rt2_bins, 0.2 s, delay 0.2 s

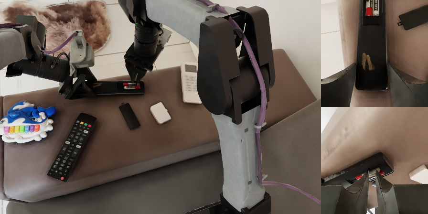R 413 -116 34, 0 -1 -100, -69 -72 0, 10. L 422 4 19, -16 -86 -49, -98 18 0, 49. Camera 68 5 578, 39 -26 -88, -30 -94 15

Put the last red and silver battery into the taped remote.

0 128 128 128 128 128 128 227 126 128 147 126 120 129 68
